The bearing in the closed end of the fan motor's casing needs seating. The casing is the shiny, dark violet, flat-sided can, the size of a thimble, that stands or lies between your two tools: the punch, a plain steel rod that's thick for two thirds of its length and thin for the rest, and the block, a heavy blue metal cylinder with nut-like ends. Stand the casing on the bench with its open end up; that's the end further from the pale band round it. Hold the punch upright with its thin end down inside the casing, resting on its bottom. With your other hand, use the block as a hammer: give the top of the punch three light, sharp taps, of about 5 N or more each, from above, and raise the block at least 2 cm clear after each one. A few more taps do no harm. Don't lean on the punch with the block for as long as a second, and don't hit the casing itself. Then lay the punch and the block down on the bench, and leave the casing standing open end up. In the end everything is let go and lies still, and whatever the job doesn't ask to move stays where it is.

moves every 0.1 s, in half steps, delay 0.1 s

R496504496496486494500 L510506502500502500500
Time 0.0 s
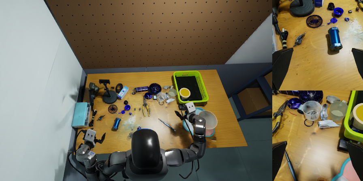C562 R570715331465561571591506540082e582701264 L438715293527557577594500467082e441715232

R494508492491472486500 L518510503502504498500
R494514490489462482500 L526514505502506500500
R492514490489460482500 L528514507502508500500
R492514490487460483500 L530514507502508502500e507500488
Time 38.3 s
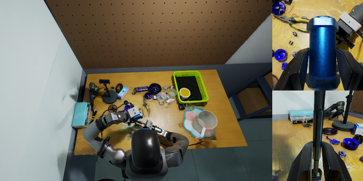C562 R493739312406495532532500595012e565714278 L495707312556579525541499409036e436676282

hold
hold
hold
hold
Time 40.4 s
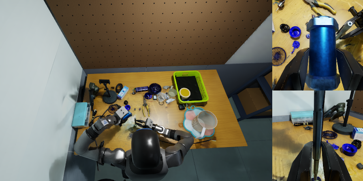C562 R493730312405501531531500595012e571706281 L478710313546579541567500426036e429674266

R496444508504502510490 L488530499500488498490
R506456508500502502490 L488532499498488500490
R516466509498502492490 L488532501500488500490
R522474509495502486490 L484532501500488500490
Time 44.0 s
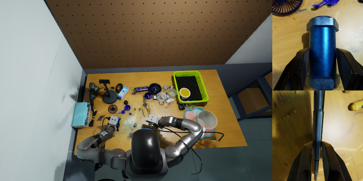C562 R529750311467594512535501594012e574682289 L459753316517578560597498475036e427687264

R487516519508500510490 L502508490498502502524
R485516519508500508490 L501506488498502502521
R483516519506500508490 L501508486496502502505
R485514515506500508490 L501500484
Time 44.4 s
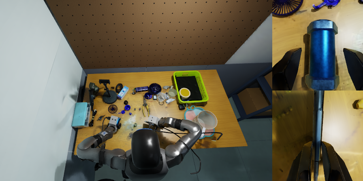C562 R529755311465593512535501594012e574685289 L459753317517577561597499475058e427687264

R487512515506500506490 L503492482494502500500
R489506515506500506490 L501484484
R489502515506502506490 L501478488
R489498515506502506521 L504478490
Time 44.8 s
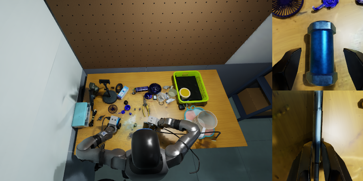C562 R529757311465593512534501594012e573687290 L459750316517578561597499474058e427685263

R487494513504502506521 L503480488
R487492513504500508516 L501490488
R485490515506500508500 L501490488
R485490515506500508500 L502488490
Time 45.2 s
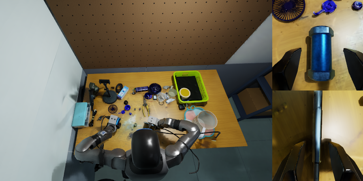C562 R529758311465593513535500594031e573687289 L459747316517578560596499474058e427683262

R489490513504500506500 L500488490
R490486510 L500496490
R494482506 L502502490
R496480504 L500504490
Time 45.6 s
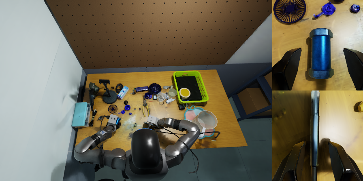C562 R528756313463592515535499594031e573687289 L459744316517578560597499474058e427681261

R498482500 L500504492
R498484498 L500504492
R498484500 L500504492
R498486502 L500504492
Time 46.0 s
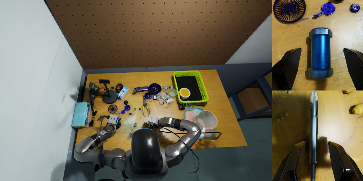C562 R528754313463592515535499594031e574686289 L459745315517578560597499474058e427681261

R498488500 L500504494
R498488500 L500504496
R498486500
R498488502
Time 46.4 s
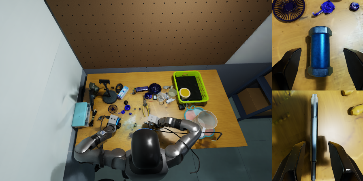C562 R527752313463592514534499594031e574685289 L459745315517579559596499474058e427681261

R498490502
R498490502
R500488502
R500488502
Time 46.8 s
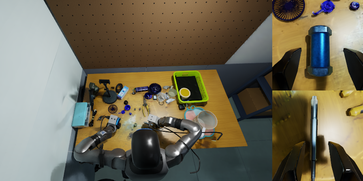C562 R527751313463592515535499594031e574684289 L459745315517579559596499474058e427681261

R498488500
R498488500
R498488500
R498490502
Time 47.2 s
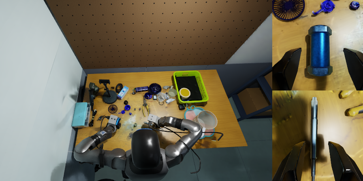C562 R527750313463592514534499594031e574683289 L459745315517579559596499474058e427681261

R498492502
R500494502
R500496502e504506496
R498496502e502506496
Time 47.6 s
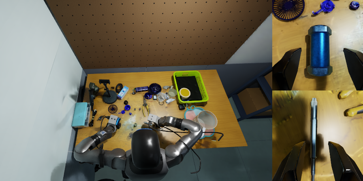C562 R527749313463592514535500594031e574683289 L459745315517579559596498474058e427681261

hold
R498496502
hold
hold
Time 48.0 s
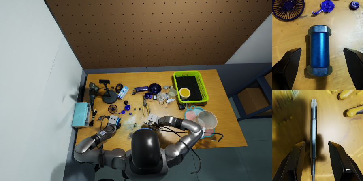C562 R527749313463592514535500594031e575683289 L459745315517579559596498474058e427681261

hold
hold
hold
hold
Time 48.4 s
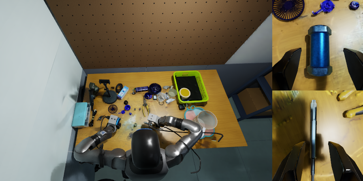C562 R527748313463592515535499594031e575683289 L459745315517579559596498474058e427681261

hold
hold
hold
hold
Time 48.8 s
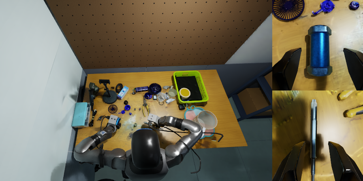C562 R527749313463592514535499594031e575683289 L459745315517579559596498474058e427681261

hold
hold
hold
hold
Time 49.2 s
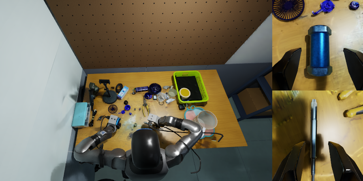C562 R527749313463592514535499594031e575683289 L459745315517579559596498474058e427681261

hold
hold
hold
hold
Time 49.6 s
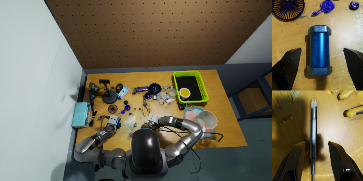C562 R527749313463592514535499594031e575683289 L459745315517579559596498474058e427681261

done
